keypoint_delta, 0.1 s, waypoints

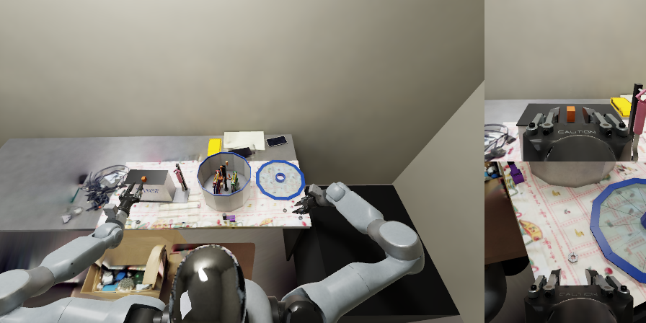R 264 1100 573, -47 86 21, 39 -1 92, 41. L -535 924 627, 4 20 98, 100 0 -4, 39. Camera 1164, -1 77 64, 100 2 0

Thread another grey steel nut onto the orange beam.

R483509499497498512512498514 L499500500506500500497500500
